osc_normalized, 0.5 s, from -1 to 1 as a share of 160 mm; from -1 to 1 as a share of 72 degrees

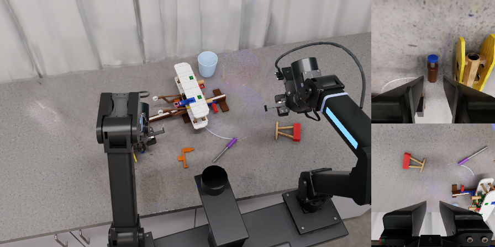R 257 -275 254, 41 -5 -91, 10 99 0, 24. L 392 159 23, 33 1 -94, -4 100 0, 29. Camera -237 174 1146, 50 -14 -85, -28 -96 0

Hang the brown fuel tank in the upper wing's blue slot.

[0.000, 0.000, 0.000, 0.000, 0.000, 0.000, 0.46, 0.006, 0.002, -0.028, 0.000, 0.000, 0.000, 0.43]
